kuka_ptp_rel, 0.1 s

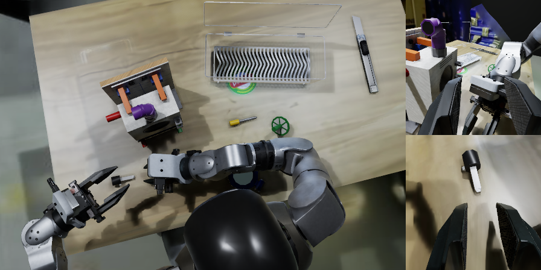R joints -36 -21 51 -23 45 50 -10, 213 101 29, 33 77 -54, 90 -43 -7, 24. L joints 0 83 -12 -6 -82 -17 -74, 211 140 186, 16 -99 2, -98 -16 10, 38. Camera 100 19 931, 15 -8 -99, -46 -89 0

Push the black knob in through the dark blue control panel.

R: PTP_REL {A1 -0.57, A2 0.54, A3 0.21, A4 0.57, A5 -0.08, A6 0.50, A7 -0.23}
R: GRIP(24.1)
L: PTP_REL {A1 0.41, A2 -0.08, A3 0.13, A4 0.29, A5 -0.70, A6 0.10, A7 -0.37}
L: GRIP(37.8)
